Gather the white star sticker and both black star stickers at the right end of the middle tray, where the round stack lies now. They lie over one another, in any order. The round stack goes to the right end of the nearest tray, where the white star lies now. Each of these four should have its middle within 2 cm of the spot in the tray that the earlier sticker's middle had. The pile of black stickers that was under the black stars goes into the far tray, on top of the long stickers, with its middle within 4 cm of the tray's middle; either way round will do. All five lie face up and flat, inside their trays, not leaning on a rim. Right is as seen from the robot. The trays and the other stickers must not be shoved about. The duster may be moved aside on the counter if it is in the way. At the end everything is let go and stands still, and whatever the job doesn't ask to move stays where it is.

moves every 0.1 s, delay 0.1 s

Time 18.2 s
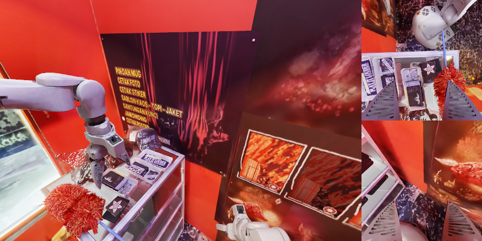C530 R562717345499588548600502498119e551610230 L434620347500600500443500418119e387506281 E500530

B511494501
B507496501
B504497501
hold
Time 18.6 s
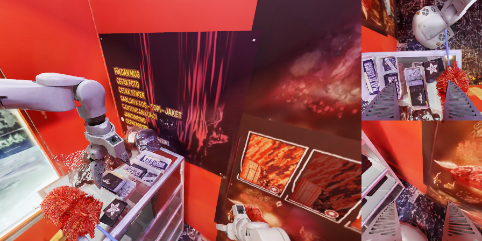C530 R559718346499588548600502498119e548611230 L431621347500600500443500418119e384507281 E500530

hold
hold
L500505502500500500460
L500510503500500500460
L501523506500500500460
